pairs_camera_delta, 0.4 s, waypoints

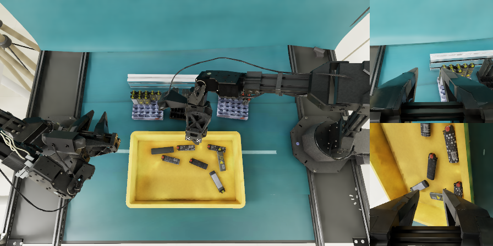R 39 47 711, -5 75 66, 23 -63 74, 31. L -241 -24 621, 12 -86 50, 99 11 -5, 31. Camera 806, 1 -29 -96

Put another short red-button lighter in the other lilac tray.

R: position x=-19 y=+42 z=+8 rotation rx=+22.7 ry=+18.5 rz=-1.8 grip=+1 | L: position x=+0 y=+0 z=+0 grip=+1
